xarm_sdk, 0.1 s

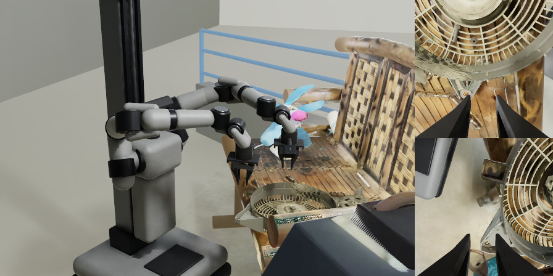R 429 10 152, -4 3 -100, 91 41 -2, 25. L 494 199 161, 0 0 -100, -87 -50 0, 26. Base. Camera 1214 -1210 834, -57 75 -34, 80 61 0
right.set_servo_cartesian([429.1, 10.3, 152.2, -178.8, -2.3, 114.2])
right.set_gripper_position(235)
left.set_servo_cartesian([493.8, 199.0, 161.3, -179.9, 0.1, -60.0])
left.set_gripper_position(243)
base.move(0.0, 0.0, 0.0)

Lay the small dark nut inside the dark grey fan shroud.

finish()
